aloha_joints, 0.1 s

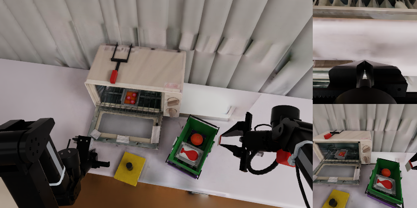R joints -10 95 61 -45 -43 87, 329 -176 173, 23 64 -73, 97 -12 20, 29. L joints 9 116 6 70 9 8, 284 273 22, 74 -1 -67, 0 100 -1, 0. Camera 47 -2 793, 53 8 -84, 14 -99 0
[0.152, 2.018, 0.107, 1.220, 0.151, 0.134, 0.00, -0.176, 1.652, 1.056, -0.787, -0.755, 1.522, 0.34]

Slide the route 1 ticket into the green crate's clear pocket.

[0.152, 2.018, 0.107, 1.220, 0.151, 0.134, 0.00, -0.156, 1.627, 1.046, -0.767, -0.782, 1.761, 0.28]
